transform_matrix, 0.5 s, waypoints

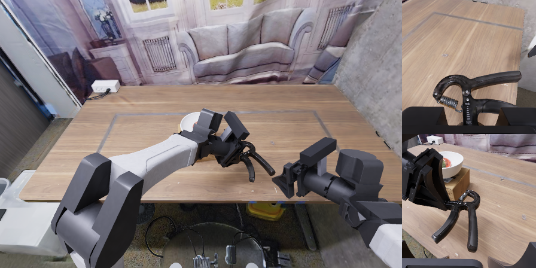R 300 -191 146, 76 47 -45, 52 -86 -1, 56. L 387 -63 115, 27 -78 -56, -94 -33 0, 18. Camera 9 45 645, 69 1 -73, 0 -100 -2
right matrix: 0.389 0.519 0.761 0.300 0.227 -0.855 0.466 -0.191 0.893 -0.008 -0.450 0.146; gripper: 0.056
left matrix: 0.187 -0.943 0.274 0.387 -0.528 -0.332 -0.781 -0.063 0.828 0.001 -0.561 0.115; gripper: 0.018

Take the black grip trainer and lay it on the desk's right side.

right matrix: 0.390 0.527 0.755 0.300 0.228 -0.850 0.475 -0.191 0.892 -0.013 -0.452 0.146
left matrix: 0.197 -0.943 0.269 0.379 -0.526 -0.333 -0.783 -0.055 0.828 0.013 -0.561 0.101; gripper: 0.000
